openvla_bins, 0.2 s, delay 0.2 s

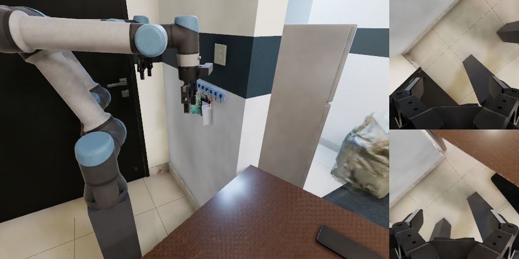R -16 -85 770, 3 89 46, -23 46 -86, 85. L -275 -299 1148, -2 89 45, -23 44 -87, 85. Camera 645, 0 -88 -47

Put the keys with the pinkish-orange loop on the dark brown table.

142 130 149 127 122 107 255 128 128 128 128 128 128 255
